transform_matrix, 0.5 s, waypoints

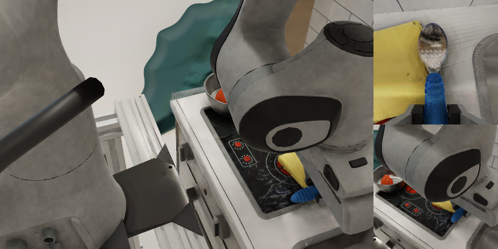R 363 -64 33, 11 0 -99, -9 -100 -1, 22. Camera 49 -328 521, 24 68 -70, 94 -33 0
matrix: 0.990 -0.092 0.110 0.363 -0.093 -0.996 0.001 -0.064 0.110 -0.012 -0.994 0.033; gripper: 0.022

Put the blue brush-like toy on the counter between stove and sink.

matrix: 0.995 -0.003 0.100 0.348 -0.004 -1.000 0.010 -0.095 0.100 -0.010 -0.995 0.038; gripper: 0.011
